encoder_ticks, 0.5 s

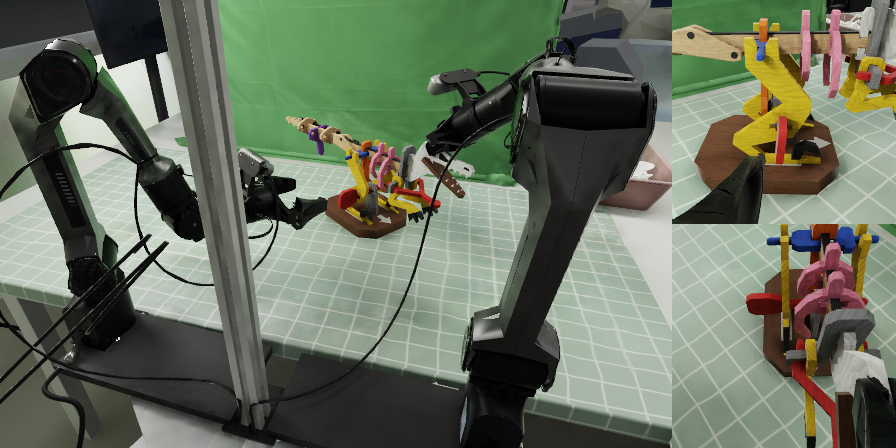R joints -1 85 -68 48 55 -75, 362 -162 234, 44 60 -67, 81 -59 0, 8. L joints -51 90 -15 -18 -66 4, 270 58 150, 81 -58 -10, -58 -81 0, 98. Camera -390 -207 531, 81 25 -54, 29 -96 0
2042,3010,1278,2598,2678,1196,8,1465,3070,1881,1848,1300,2090,98

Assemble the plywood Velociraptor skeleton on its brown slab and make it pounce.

2041,3006,1282,2604,2676,1191,5,1465,3070,1881,1848,1300,2090,100
